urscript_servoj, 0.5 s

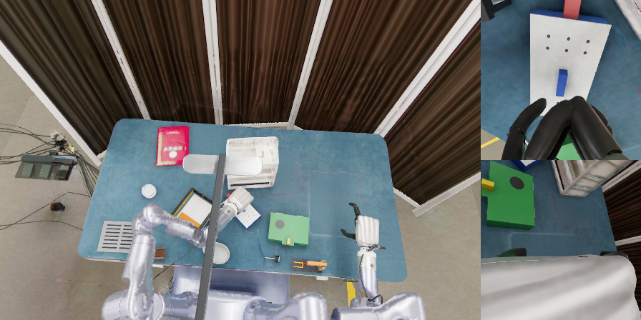R joints 4 -64 8 -92 -82 86 5, 351 -426 220, 54 53 -65, 82 -14 56, 96, tips -20 76 136, -31 155 143, -31 74 86, -43 74 67, -58 71 57. L joints -78 -102 -20 -87 7 53 77, 413 -30 72, -18 -23 -95, 81 -59 -1, 33, tips 21 94 119, 45 118 142, 34 77 77, 47 83 63, 62 81 51. Camera 10 -39 1320, 45 3 -89, 8 -100 1
servoj([0.0698, -1.1206, 0.1330, -1.6126, -1.4326, 1.5025, 0.0952]) # right
rq_move(0) # right
set_thumb([-0.020, 0.076, 0.136]) # right
set_index([-0.031, 0.155, 0.143]) # right
set_middle([-0.031, 0.074, 0.086]) # right
set_ring([-0.043, 0.074, 0.067]) # right
set_little([-0.058, 0.071, 0.057]) # right
servoj([-1.3539, -1.7885, -0.3431, -1.5116, 0.1217, 0.9328, 1.3524]) # left
rq_move(164) # left
set_thumb([0.021, 0.094, 0.119]) # left
set_index([0.045, 0.118, 0.142]) # left
set_middle([0.034, 0.077, 0.077]) # left
set_ring([0.047, 0.083, 0.063]) # left
set_little([0.062, 0.081, 0.051]) # left

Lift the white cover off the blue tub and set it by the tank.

rq_move(2) # right
servoj([-1.3125, -1.7885, -0.3507, -1.4881, 0.1560, 0.8980, 1.3160]) # left
rq_move(168) # left
